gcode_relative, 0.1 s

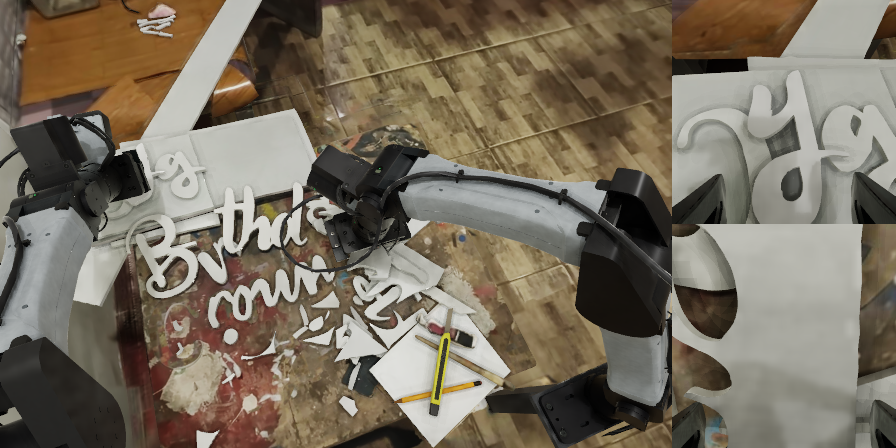R 364 -50 44, 11 2 -99, -3 -100 -3, 80. L 602 302 117, 71 -6 -70, -9 -100 -1, 62. Camera 131 88 695, 39 -15 -91, -35 -94 0

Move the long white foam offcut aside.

T1 G91 G1 X0.0 Y0.0 Z0.0 A0.0 B0.0 C0.0 S80.4
T2 G91 G1 X0.1 Y-0.2 Z0.5 A0.0 B-0.1 C0.0 S61.1
